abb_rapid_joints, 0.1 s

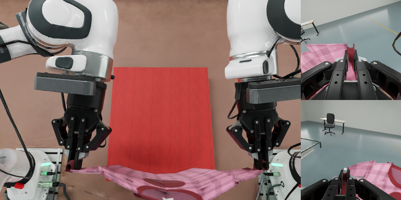R joints 67 -21 -13 -124 49 61 -129, -13 -198 525, -92 -10 -37, -15 98 11, 12. L joints -73 -15 21 -122 -54 56 136, -14 187 539, -97 15 -21, 19 95 -23, 12. Camera -48 24 1033, 32 2 -95, 0 -100 -2
T_ROB_R: MoveAbsJ [67.0,-21.1,-12.7,-124.0,49.0,60.7,-128.9], vmax, fine, tool0;
T_ROB_R: g_MoveTo 11.6;
T_ROB_L: MoveAbsJ [-73.1,-15.0,20.9,-122.1,-54.1,56.1,136.3], vmax, fine, tool0;
T_ROB_L: g_MoveTo 12.0;

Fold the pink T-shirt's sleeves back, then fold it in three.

T_ROB_R: MoveAbsJ [67.0,-27.3,-11.7,-132.6,57.7,63.4,-128.4], vmax, fine, tool0;
T_ROB_R: g_MoveTo 0.1;
T_ROB_L: MoveAbsJ [-72.7,-20.3,19.3,-130.6,-58.5,59.4,132.1], vmax, fine, tool0;
T_ROB_L: g_MoveTo 0.5;
